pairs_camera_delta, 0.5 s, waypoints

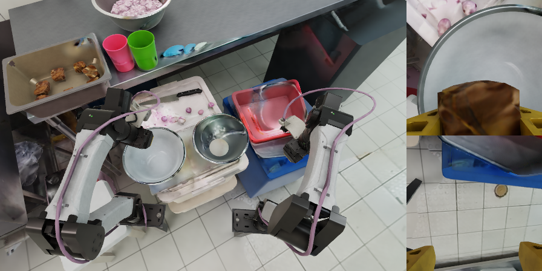R 323 47 718, 14 33 93, 83 -55 7, 60. L -212 9 732, 12 16 98, 95 26 -16, 43. Camera 840, 0 -47 -88

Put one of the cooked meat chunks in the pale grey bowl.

R: position x=+0 y=+0 z=+0 grip=-1 | L: position x=+42 y=+60 z=+106 rotation rx=+3.4 ry=+2.8 rz=+4.1 grip=-43
